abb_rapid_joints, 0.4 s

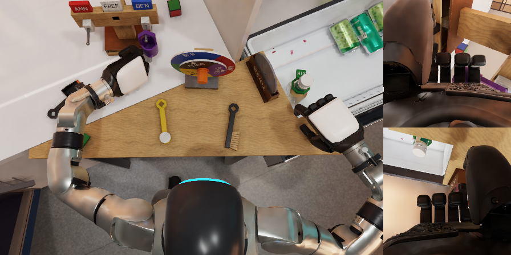R joints 19 -59 -45 10 -26 -68 14, 244 -257 77, 16 57 -81, 73 48 49, 31, tips -64 77 186, -70 126 191, -56 85 122, -74 95 116, -93 101 109. L joints -44 68 -32 22 100 -31 40, 430 201 22, 65 1 -76, -11 99 -8, 29, tips -25 -71 195, -26 -122 201, -29 -83 134, -49 -87 131, -70 -93 128. Camera 81 27 878, 18 0 -98, -1 -100 0
T_ROB_R: MoveAbsJ [19.2,-59.3,-45.2,9.8,-26.2,-68.3,14.3], vmax, fine, tool0;
T_ROB_R: g_MoveTo 30.5;
T_ROB_R: Set_thumb [-64.2,77.5,185.7];
T_ROB_R: Set_index [-69.5,125.7,191.1];
T_ROB_R: Set_middle [-55.9,85.2,121.9];
T_ROB_R: Set_ring [-74.2,94.6,116.5];
T_ROB_R: Set_little [-92.6,101.3,108.6];
T_ROB_L: MoveAbsJ [-43.8,67.8,-32.1,21.8,100.1,-31.0,39.9], vmax, fine, tool0;
T_ROB_L: g_MoveTo 29.5;
T_ROB_L: Set_thumb [-24.5,-71.3,195.5];
T_ROB_L: Set_index [-26.0,-121.5,201.3];
T_ROB_L: Set_middle [-29.1,-83.2,134.3];
T_ROB_L: Set_ring [-49.1,-87.5,130.7];
T_ROB_L: Set_little [-70.0,-93.0,128.3];

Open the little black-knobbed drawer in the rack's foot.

T_ROB_R: g_MoveTo 36.1;
T_ROB_R: Set_index [-69.4,124.9,190.7];
T_ROB_L: MoveAbsJ [-52.0,65.8,-42.9,31.2,99.1,-28.2,43.5], vmax, fine, tool0;
T_ROB_L: g_MoveTo 29.7;
T_ROB_L: Set_thumb [-24.5,-72.0,195.2];
T_ROB_L: Set_index [-26.0,-121.4,201.2];
